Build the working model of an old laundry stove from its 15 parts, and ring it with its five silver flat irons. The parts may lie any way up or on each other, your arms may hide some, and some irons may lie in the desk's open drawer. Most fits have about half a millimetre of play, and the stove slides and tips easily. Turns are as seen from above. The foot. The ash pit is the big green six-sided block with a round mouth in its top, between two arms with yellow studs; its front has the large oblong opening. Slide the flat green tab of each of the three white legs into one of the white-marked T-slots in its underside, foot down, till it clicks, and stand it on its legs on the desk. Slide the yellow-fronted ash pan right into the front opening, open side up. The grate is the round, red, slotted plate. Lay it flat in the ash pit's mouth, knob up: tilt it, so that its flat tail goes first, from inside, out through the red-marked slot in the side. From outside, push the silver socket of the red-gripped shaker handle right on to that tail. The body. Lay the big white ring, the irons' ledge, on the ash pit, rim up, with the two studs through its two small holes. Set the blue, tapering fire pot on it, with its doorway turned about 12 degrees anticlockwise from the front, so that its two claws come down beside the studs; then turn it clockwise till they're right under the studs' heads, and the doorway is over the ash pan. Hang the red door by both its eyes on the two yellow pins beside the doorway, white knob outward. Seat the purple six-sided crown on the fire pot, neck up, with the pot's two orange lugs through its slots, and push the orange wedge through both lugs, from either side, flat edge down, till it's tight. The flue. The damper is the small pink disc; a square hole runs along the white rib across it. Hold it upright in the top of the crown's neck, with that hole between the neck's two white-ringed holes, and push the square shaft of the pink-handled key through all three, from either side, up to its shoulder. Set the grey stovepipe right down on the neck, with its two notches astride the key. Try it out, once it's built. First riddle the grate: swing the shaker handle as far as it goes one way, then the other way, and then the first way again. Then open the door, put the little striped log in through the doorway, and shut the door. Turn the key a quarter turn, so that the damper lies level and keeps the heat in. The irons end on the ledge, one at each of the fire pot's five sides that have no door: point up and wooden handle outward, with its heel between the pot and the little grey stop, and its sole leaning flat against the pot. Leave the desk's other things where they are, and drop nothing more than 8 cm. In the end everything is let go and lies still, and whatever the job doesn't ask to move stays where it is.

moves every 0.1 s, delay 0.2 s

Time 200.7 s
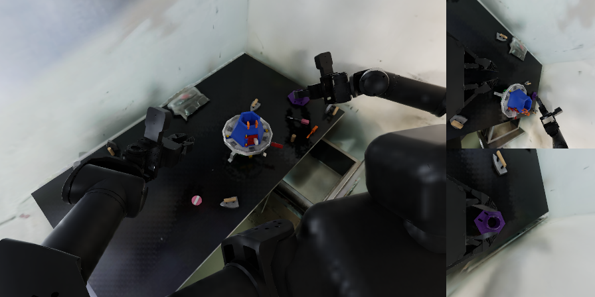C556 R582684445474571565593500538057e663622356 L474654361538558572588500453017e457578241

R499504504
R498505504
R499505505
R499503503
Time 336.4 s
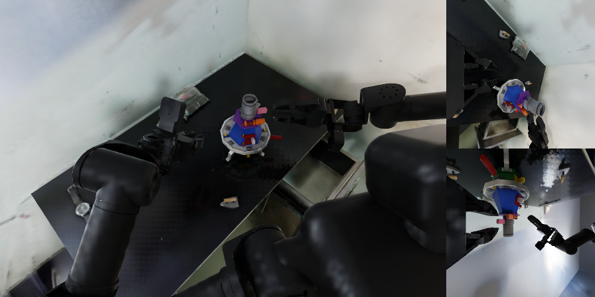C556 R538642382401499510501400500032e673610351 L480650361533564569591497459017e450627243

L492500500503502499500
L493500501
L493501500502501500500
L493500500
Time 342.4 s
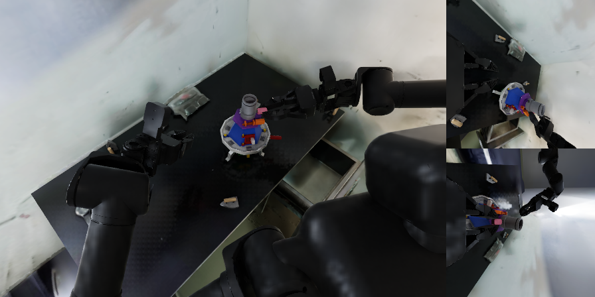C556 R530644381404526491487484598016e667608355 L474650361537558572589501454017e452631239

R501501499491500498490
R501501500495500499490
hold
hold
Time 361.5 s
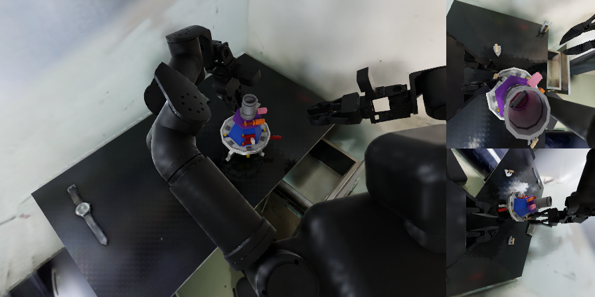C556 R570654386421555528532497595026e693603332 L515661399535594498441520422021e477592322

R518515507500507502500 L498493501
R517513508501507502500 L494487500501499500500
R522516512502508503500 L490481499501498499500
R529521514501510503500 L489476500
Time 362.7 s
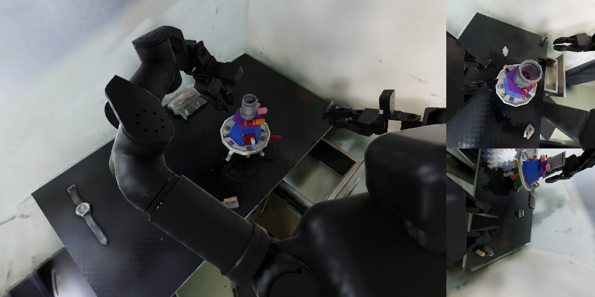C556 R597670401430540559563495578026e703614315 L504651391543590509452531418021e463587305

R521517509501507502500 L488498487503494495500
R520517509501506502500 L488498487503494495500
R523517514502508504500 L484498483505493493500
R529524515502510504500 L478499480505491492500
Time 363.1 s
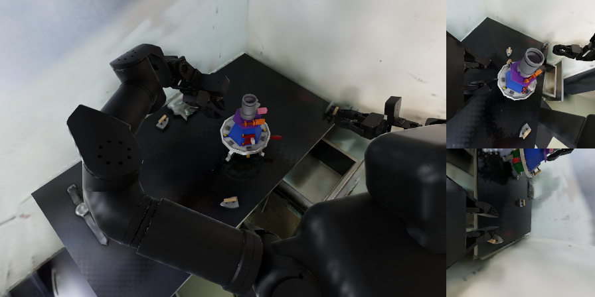C556 R607676406435534568571497570026e703615314 L498651385549585518464539415021e455589292

R517516508501505502500 L487499488503494495500
R511516510500504501500 L486498486503494494500
R509514518502505503500 L480497479505491491500
R509517515501504502500 L478500481504491491500
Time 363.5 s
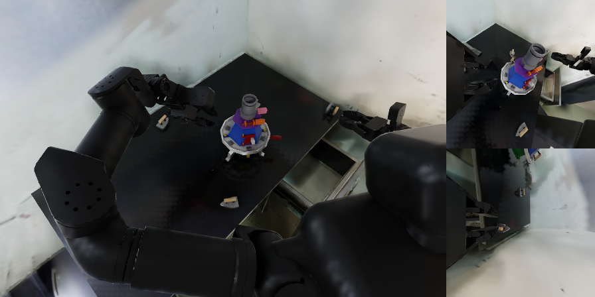C556 R616682411441529576579498562026e702617317 L491650378555579528476546415021e449596278

R505511507 L482498482504493492500
R501504502 L482497482504493492500
L483498484503493492500
L488499488503495494500
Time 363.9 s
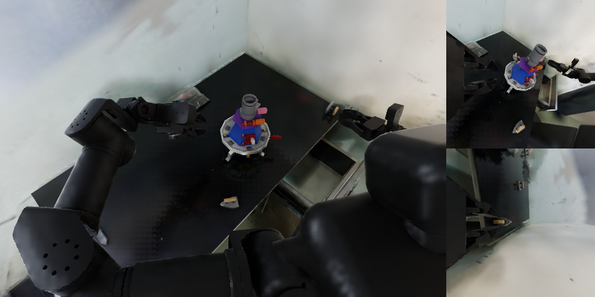C556 R618685416444526578581499558026e699619322 L483650370560570539492553416021e445606263

L490498491503496495500
L491497492502497496500
L492497494502497497500
L494497495502498498500
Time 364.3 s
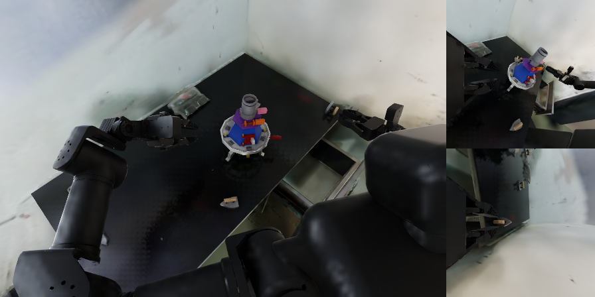C556 R618686416444526578581499558026e699619323 L478650365563563545503556417021e446616254

L494498496501498498500
L495498496501498498500
L495498496501498498500
L494498496501498498500
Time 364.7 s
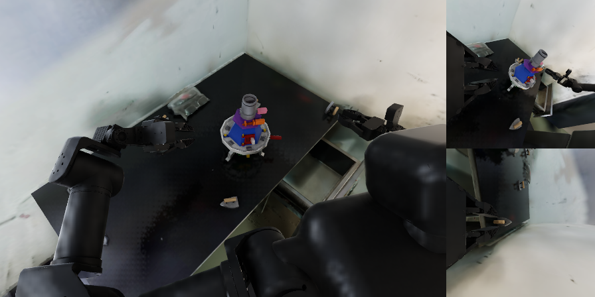C556 R618686416444526578581499558026e699619323 L476650362564560548507558419021e447620251

L495499498
L497499499
hold
hold
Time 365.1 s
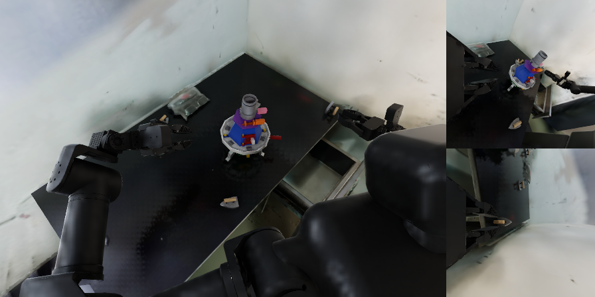C556 R618686416444526578581499558026e699619323 L475650361564558550510558419021e448622248

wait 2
R497502505
R494504509
R494503508
R496501507
R496501506
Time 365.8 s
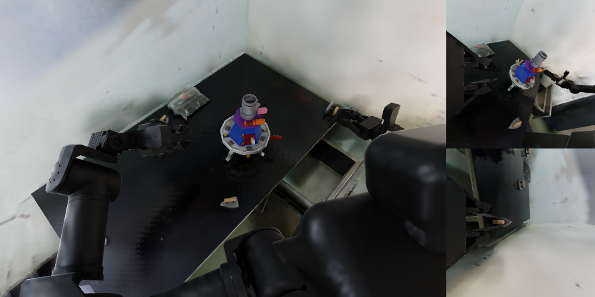C556 R617687418444526578581500558026e697619325 L474650361564558550510558419021e448622248

R496500506
R496500505
R496500505
R496501506
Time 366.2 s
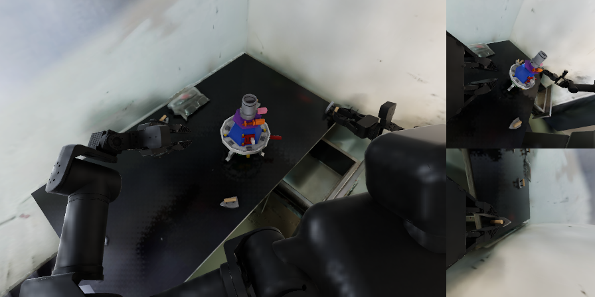C556 R615688421444527578581500558026e696620328 L474649361564558550510558419021e448622248

R498500504
R499499502500500500475
R500499501500500500475
R499499500501500500483
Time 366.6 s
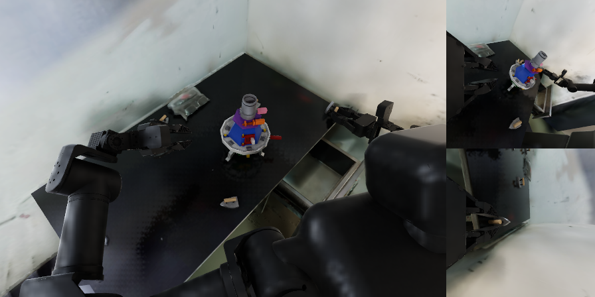C556 R614688422444527578581500558022e694620330 L474649361564558550510558419021e448622248

R499499500501500500490
R499499500500500500490
R500499500500500500490
R500499500
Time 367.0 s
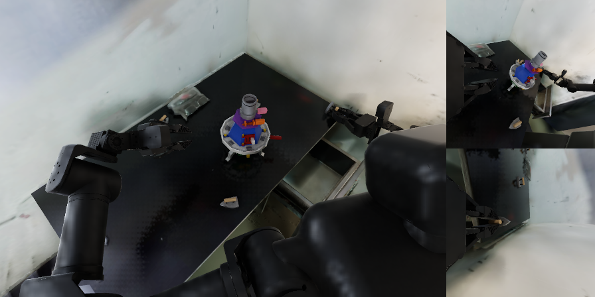C556 R614688422444526579581499558011e695620329 L474649361564558550510558419021e448622248

R500499500
R500498500
R500498500
R497486498
R494474495499499499490
R483471490499496499490
R474475485499494498490
R474481483499494498490
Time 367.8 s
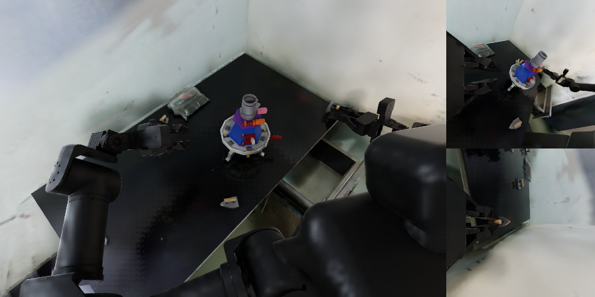C556 R612684420444529578581499559011e697618327 L474649361564558550510558419021e448622248

R474482483500495498490
R472485481499494498490
R470485480498493498490
R472485481498494498490
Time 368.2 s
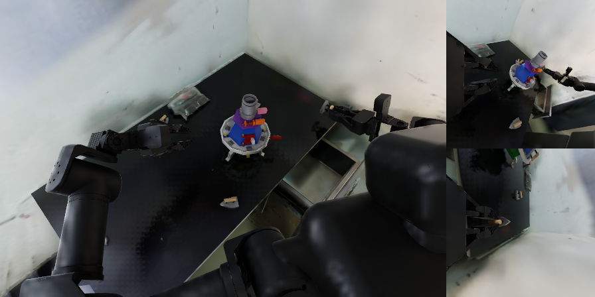C556 R602678413439533572576497565011e698615325 L474649361564558550510558419021e448622248

R471485481499494498490
R470486480499493498490
R469485480499493498490
R469485480499493498490
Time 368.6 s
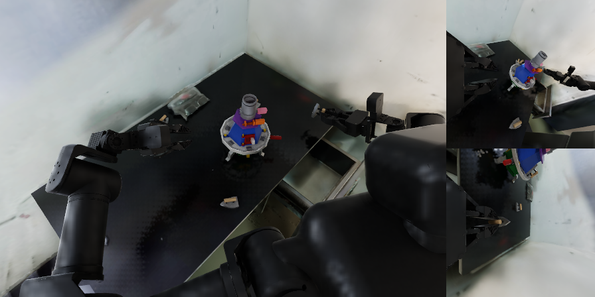C556 R591674405435538565570497572011e697613326 L474649361564558550510558419021e448622248

R469485480498493498490
R471486480498493497490
R470485480499492497490
R470485480499493498490
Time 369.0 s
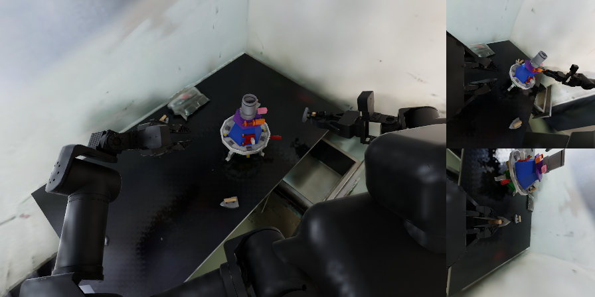C556 R579670397431543558563498578011e694610331 L474649361564558550510558419021e448622248

R470486480499493498490
R470487479499492498490
R471486480499493498490
R471486480499493498490
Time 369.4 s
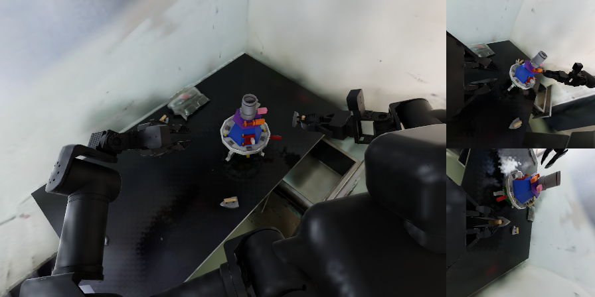C556 R567665389427548549555498584011e689607337 L474649361564558550510558419021e448622248

R470486479500493498490
R471487480499493498490
R472488480499493499490
R475489484500494499490
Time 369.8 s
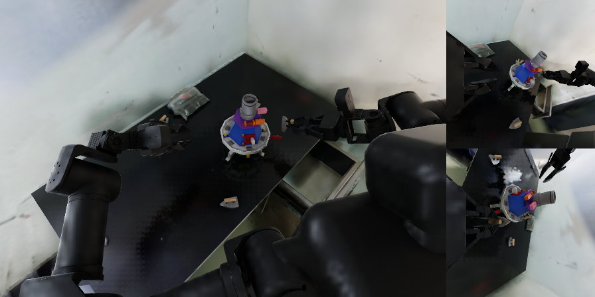C556 R556661380425552541547498588011e682602344 L474649361564558550510558419021e448622248

R479491488499495499490
R483492491500496499490
R489494495
R490498498500498500490
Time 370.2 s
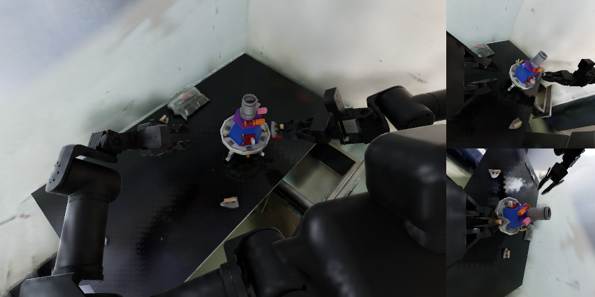C556 R546658373423554533539500592011e675598349 L474649361564558550510558419021e448622248

R490501500
R490502500
R492501499500499500490
R493500499
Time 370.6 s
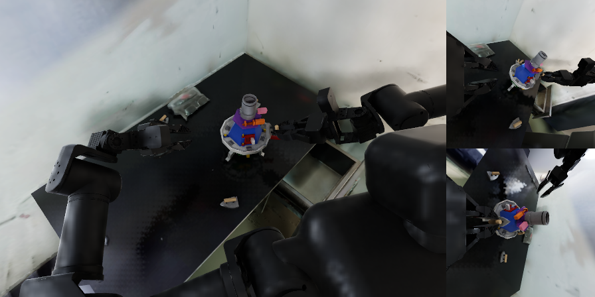C556 R542658372422554532537499593011e671597351 L474649361564558550510558419021e448622248

R493500500
R493500500500499500490
R493500500
R496499500
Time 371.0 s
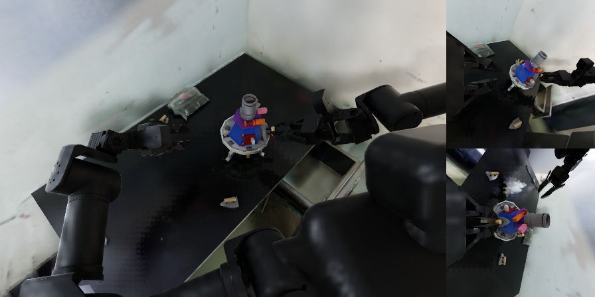C556 R539659372422555531536500593011e668597353 L474649361564558550510558419021e448622248

R498499500
R499498501
R499498501
R499498500
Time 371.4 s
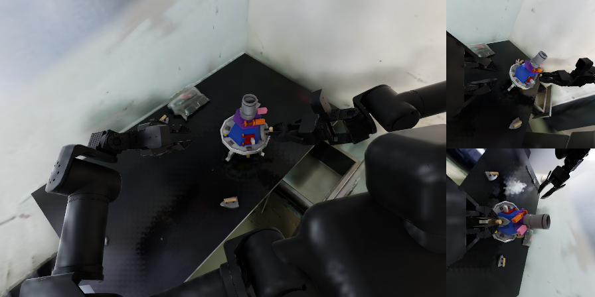C556 R538659372422555530536500593011e666597354 L474649361564558550510558419021e448622248

R499498500
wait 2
R497502501
R496505502
R496506502500501499490
R498505502
R499503500
R500502501
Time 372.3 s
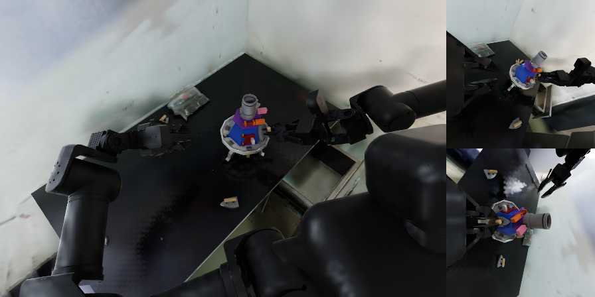C556 R537660372422555531536499593011e665598355 L474649361564558550510558419021e448622248

R499504501500500501490
R498506501
R499507500500500501490
R500503500
